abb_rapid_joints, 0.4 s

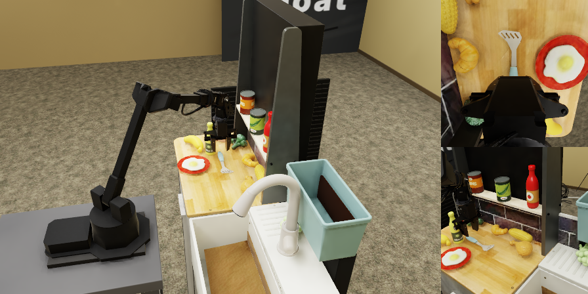R joints 43 35 -14 1 69 134, 303 287 48, 0 1 -100, -100 1 0, 35. Camera 126 -692 661, 15 84 -53, 98 -18 -1
MoveAbsJ [43.0,35.1,-14.5,0.9,68.6,134.3], vmax, fine, tool0;
g_MoveTo 34.6;

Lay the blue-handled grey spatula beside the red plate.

MoveAbsJ [43.2,35.5,-14.0,0.5,68.2,134.8], vmax, fine, tool0;
g_MoveTo 33.1;
